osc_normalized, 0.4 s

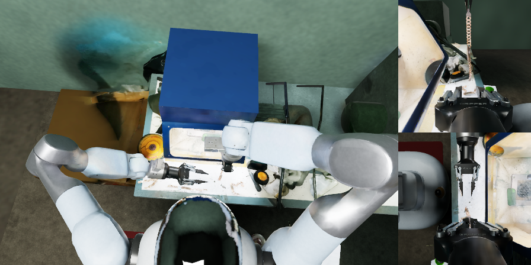R 316 -80 290, 0 4 -100, 100 0 0, 4. L 314 -22 121, 0 -95 -31, -100 1 -1, 33. Camera 17 8 1299, 39 1 -92, 7 -100 2

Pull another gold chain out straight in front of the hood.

[0.000, 0.000, 0.000, 0.000, 0.000, 0.000, 0.98, 0.006, -0.079, 0.001, 0.000, 0.000, 0.000, 0.37]
